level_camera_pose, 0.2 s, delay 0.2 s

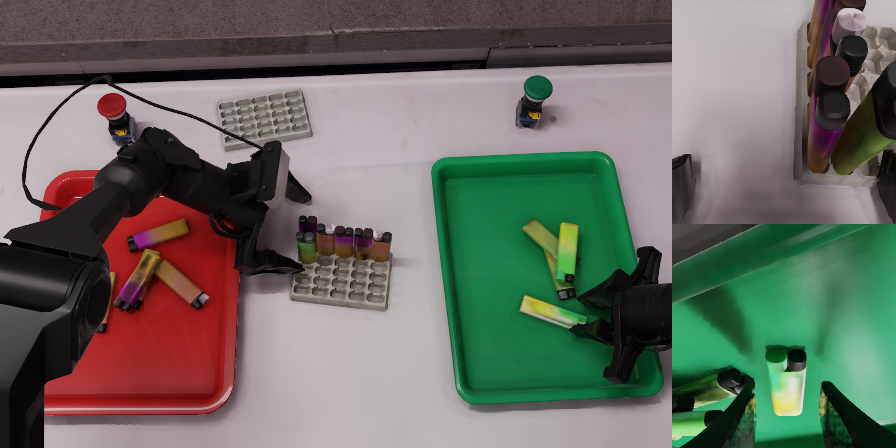R 296 837 276, -46 86 23, -40 3 -92, 34. L -51 851 396, 71 70 -8, -7 -4 -100, 99. Camera 871, 0 90 43, 100 0 0
R574709319454586523460503408034 L487713349571570492493496400099

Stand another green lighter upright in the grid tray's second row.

R573713319453586519463500407034 L487713349570571491492496400100
